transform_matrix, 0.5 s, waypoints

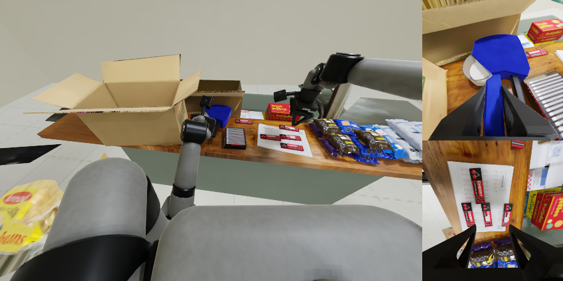R 506 -283 100, 6 0 -100, 96 -27 5, 64. L 536 71 54, 78 -29 -56, -37 -93 -4, 30. Base. Camera 65 59 431, 69 0 -72, 0 -100 -1
right matrix: 0.269 0.961 0.056 0.506 0.963 -0.270 -0.002 -0.283 0.013 0.055 -0.998 0.100; gripper: 0.064
left matrix: 0.505 -0.369 0.780 0.536 -0.237 -0.928 -0.286 0.071 0.830 -0.040 -0.557 0.054; gripper: 0.030
base: 0.000 0.000 0.000

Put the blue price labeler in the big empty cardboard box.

right matrix: 0.168 0.986 0.000 0.487 0.986 -0.168 0.002 -0.293 0.002 0.000 -1.000 0.048; gripper: 0.038
left matrix: 0.426 -0.428 0.797 0.486 -0.314 -0.896 -0.314 -0.027 0.849 -0.117 -0.516 0.086; gripper: 0.000
